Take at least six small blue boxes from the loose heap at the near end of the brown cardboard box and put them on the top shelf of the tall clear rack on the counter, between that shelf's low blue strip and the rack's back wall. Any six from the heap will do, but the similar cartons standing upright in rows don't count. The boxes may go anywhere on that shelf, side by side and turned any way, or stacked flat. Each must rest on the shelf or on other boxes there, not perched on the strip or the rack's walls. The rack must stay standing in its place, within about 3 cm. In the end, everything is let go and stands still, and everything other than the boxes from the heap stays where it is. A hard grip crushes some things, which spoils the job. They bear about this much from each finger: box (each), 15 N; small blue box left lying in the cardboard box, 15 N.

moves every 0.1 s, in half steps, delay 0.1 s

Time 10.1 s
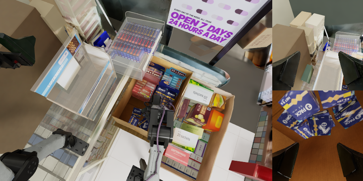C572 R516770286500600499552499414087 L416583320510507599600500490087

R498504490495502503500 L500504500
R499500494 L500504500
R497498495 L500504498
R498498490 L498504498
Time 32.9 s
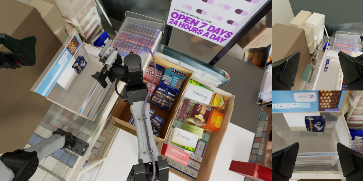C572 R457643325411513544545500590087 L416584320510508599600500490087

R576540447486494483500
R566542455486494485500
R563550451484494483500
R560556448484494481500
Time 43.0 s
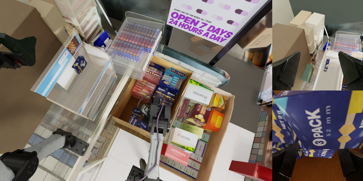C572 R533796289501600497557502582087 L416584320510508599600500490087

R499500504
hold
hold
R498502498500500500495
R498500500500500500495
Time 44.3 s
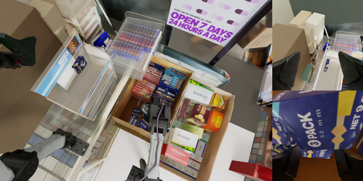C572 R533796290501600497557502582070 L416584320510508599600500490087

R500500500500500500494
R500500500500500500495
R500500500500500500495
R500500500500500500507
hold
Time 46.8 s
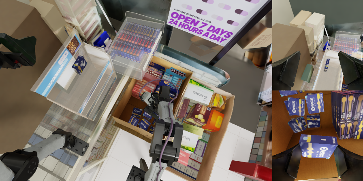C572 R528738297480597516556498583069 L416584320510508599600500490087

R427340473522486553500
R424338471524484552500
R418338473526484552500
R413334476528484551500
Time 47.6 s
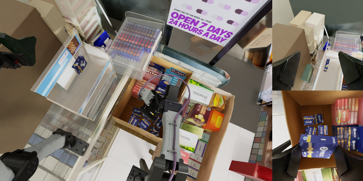C572 R510700295442575531549502587069 L416584320510508599600500490087

R426360491527492537500
R420356491529490539500
R405356488528488543500
R390344485529488549500
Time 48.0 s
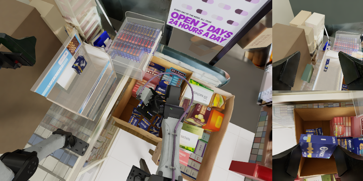C572 R503686295433564538549499587069 L416584320510508599600500490087

R413368486527490539500
R412364492531490540500
R408364493532490542500
R388356494537488547500
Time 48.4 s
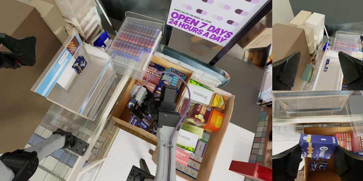C572 R491671294423549541547500588069 L416584320510508599600500490087

R412380491533488538500
R411372495535490539500
R402372503538490541500
R380366504540488544500
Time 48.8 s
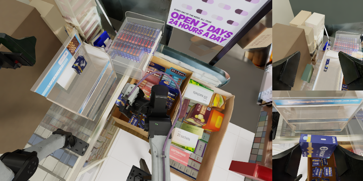C572 R478658295416531544546500589069 L416584320510508599600500490087

R408380500536490535500
R428386506537496529500
R437398510534500525500
R427408514532500526500
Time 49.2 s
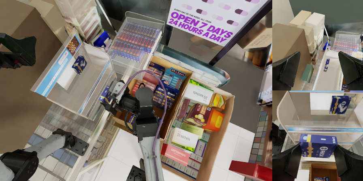C572 R462647297410512542542498591069 L416584320510508599600500490087

R438426507527498521500
R441440519522502518500
R438444528521504512500
R422438529521504512500
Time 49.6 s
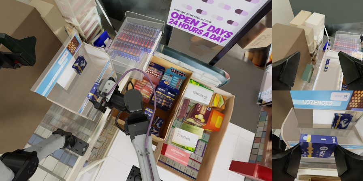C572 R451644299408505540540499592069 L416584320510508599600500490087

R438432524523504509500
R442430527524506509500
R439434532523506509500
R428440536522504507500
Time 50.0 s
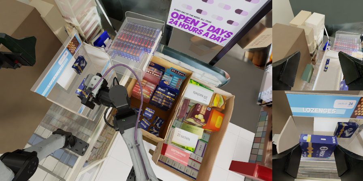C572 R439642303408504540540497592069 L416584320510508599600500490087

R422452535518504506500
R424458537518504506500
R443456529516506507500
R447468528513506505500
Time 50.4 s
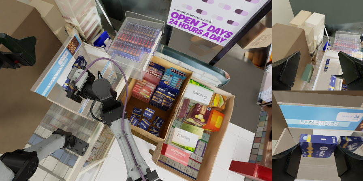C572 R428642308408504539539496592069 L416584320510508599600500490087

R447476528509506502500
R452492525506504501500
R465508516502502498500
R483504506
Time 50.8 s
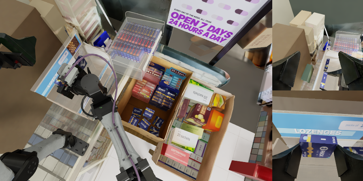C572 R419647312409506540540498592069 L416584320510508599600500490087

R493498504502502498500
R496490501504502499500
R496488499504500501500
R496488499506500501500
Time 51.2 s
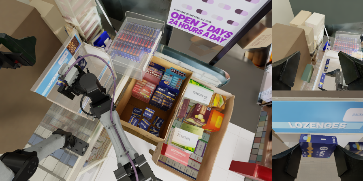C572 R418651313409511541541501591069 L416584320510508599600500490087

R495490497504500501500
R495492497
R495494497504500501500
R495498497504500499500
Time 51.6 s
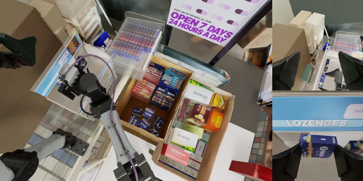C572 R418653313409512541541502591069 L416584320510508599600500490087

R497502497
R497502495502500500500
R497498495
R497496495
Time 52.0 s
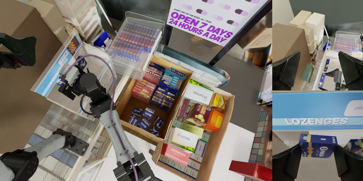C572 R419654313410513541541503591069 L416584320510508599600500490087

R497496495
R495494495
R495494495
R497490497506498501500
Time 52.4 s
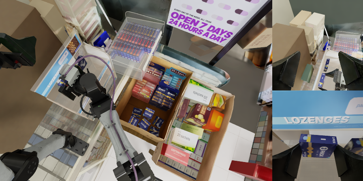C572 R418655313410514541541503591069 L416584320510508599600500490087

R500488498506500501500
R500488500506500501500
R500488500506500501500
R500488500
R500488500
R502488500
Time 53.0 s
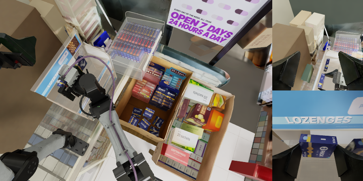C572 R418655312410514540541503591069 L416584320510508599600500490087

R502488500
R502488500503500503519
R502488500502500502519
R500490500502500502513
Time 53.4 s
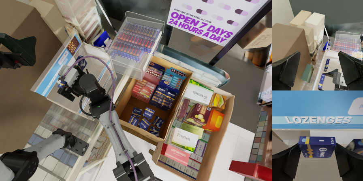C572 R418655312410513541541502591087 L416584320510508599600500490087

R502490500
R502490500
R502490500
R502490500
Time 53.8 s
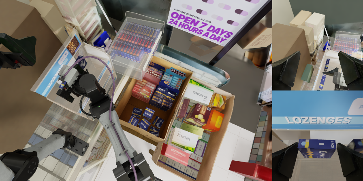C572 R418655312410513541541502591087 L416584320510508599600500490087

R502490500
R502492500
R502492500
R502492500
R500492500
R500492500
R500494500
R500494500
R500494500
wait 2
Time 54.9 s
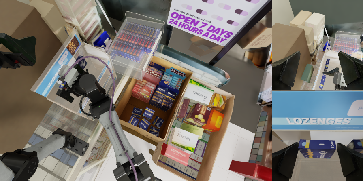C572 R418654312410513541541501591087 L416584320510508599600500490087

hold
R505482497
R513466493
R535450480
R557442469
R576460463
R590490460491498496500
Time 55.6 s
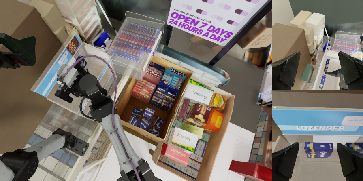C572 R424640309410507543543497590087 L416584320510508599600500490087

R587530458486496493500
R559556469481494490500
R555566470479492488500
R562564466479492488500
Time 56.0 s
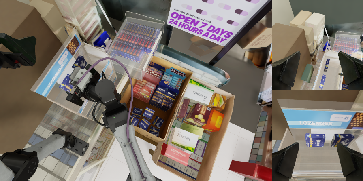C572 R435636305410506544544496590087 L416584320510508599600500490087

R579564458479494488500
R564552464481494490500
R561554462481494486500
R562566464477492480500
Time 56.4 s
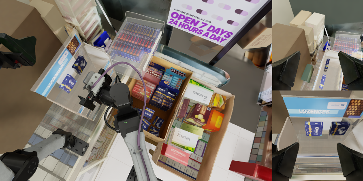C572 R447637301411509544544495590087 L416584320510508599600500490087

R578584463470494476500
R565584468471494480500
R560588464469494478500
R561592462468494476500
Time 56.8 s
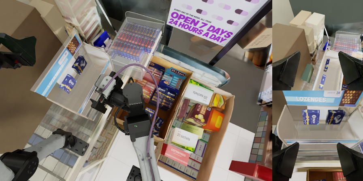C572 R459641299413518545545495589087 L416584320510508599600500490087

R573598461466494475500
R560580464471494480500
R555576463471492480500
R554574466473492481500
